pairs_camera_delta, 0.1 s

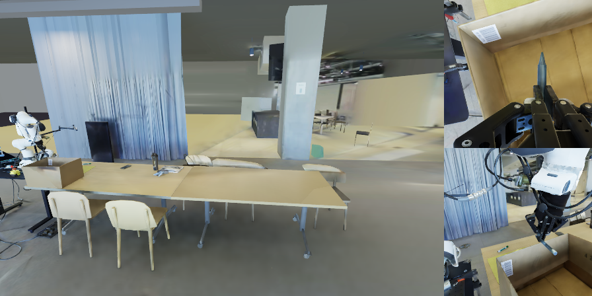R -2171 43 2565, 0 84 55, 94 19 -29, 9. Camera 1130, 0 -96 -27

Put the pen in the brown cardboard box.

position x=+87 y=+52 z=+8 rotation rx=+0.5 ry=-12.4 rz=-4.5 grip=-9
